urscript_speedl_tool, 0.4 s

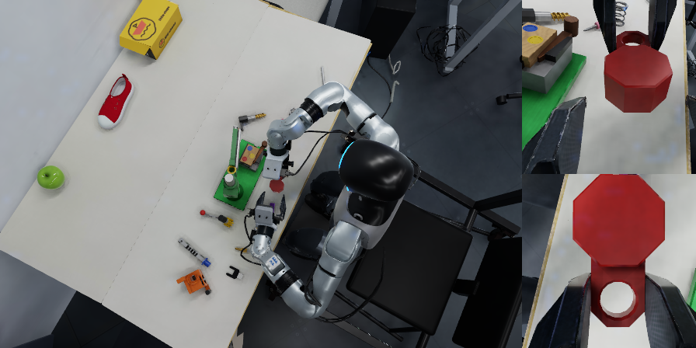R 56 1061 257, 5 87 -50, -96 17 20, 26. L 39 1059 189, 23 24 94, 96 -18 -19, 56. Camera 1159, 0 97 24, 100 0 0

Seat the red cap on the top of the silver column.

speedl(in_tool([0.000, 0.000, 0.000, 0.00, 0.00, 0.00]), a=5) # right
rq_move(255) # right
speedl(in_tool([-0.001, 0.002, 0.023, 0.00, 0.00, 0.00]), a=5) # left
rq_move(78) # left
